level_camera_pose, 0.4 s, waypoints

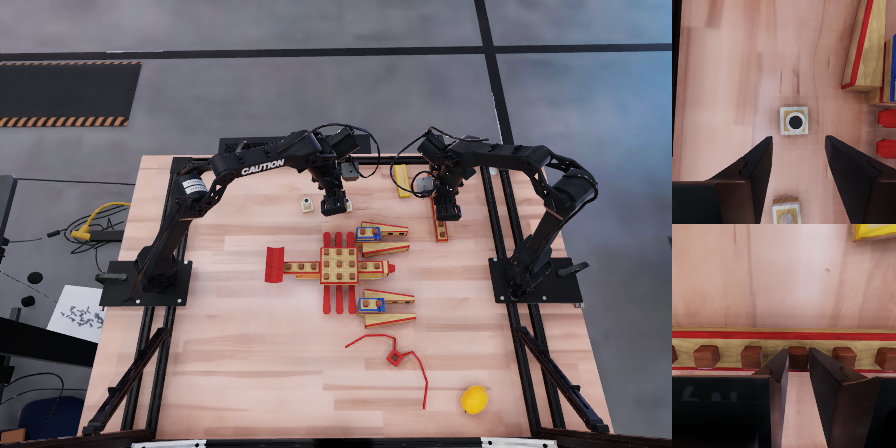R 292 994 528, 0 100 -1, -2 1 100, 13. L 11 934 521, 34 94 3, 8 0 -100, 38. Camera 1024, 0 91 42, 100 0 0
R573749382500600499498501600013 L503734380534594503508500400038

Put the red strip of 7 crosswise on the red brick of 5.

R568738377500600499498501600000 L503734380534594503507501400037
